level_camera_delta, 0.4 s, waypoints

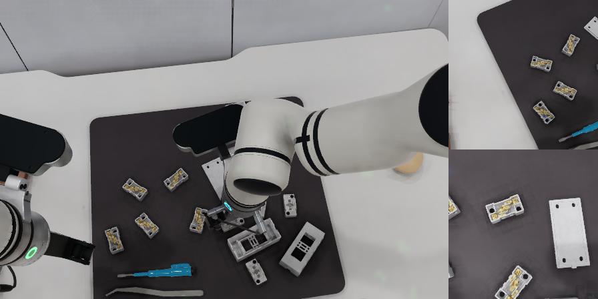R 13 756 268, -6 99 14, 91 0 42, 48. L -192 622 179, 6 98 20, 95 0 -30, 21. Camera 789, 0 89 46, 100 0 0

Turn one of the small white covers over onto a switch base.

R500512499499500500501 L500500500500500500501
